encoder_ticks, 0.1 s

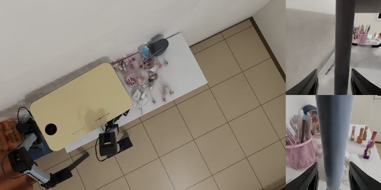R joints -18 98 14 75 52 7, 259 -476 109, 33 -94 -10, -94 -33 0, 45. L joints -5 132 68 70 66 -7, 485 56 130, 32 -95 4, -95 -32 3, 49. Camera 161 -524 1466, 8 -5 -100, -44 -90 1
1840,3166,2207,2899,2640,2133,45,1993,3554,2824,2844,2803,1964,49

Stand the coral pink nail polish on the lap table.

1869,3162,2188,2913,2667,2137,46,2004,3537,2798,2862,2800,1975,50
